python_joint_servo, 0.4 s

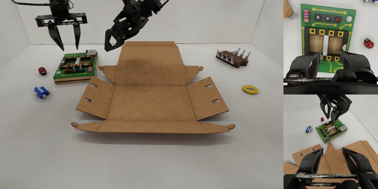R joints 34 28 9 59 24 -82, 410 88 132, 28 64 -72, 92 -39 1, 67. L joints -4 33 -5 -1 63 -20, 474 263 100, 0 0 -100, -26 96 0, 40. Camera -110 -3 320, 80 2 -60, 2 -100 -1
right.servo_j([0.601, 0.494, 0.160, 1.033, 0.421, -1.433])
right.gripper.move(0.067)
left.servo_j([-0.069, 0.571, -0.094, -0.010, 1.100, -0.343])
left.gripper.move(0.040)

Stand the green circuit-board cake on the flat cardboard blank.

left.servo_j([-0.101, 0.621, -0.101, -0.017, 1.062, -0.285])
left.gripper.move(0.041)
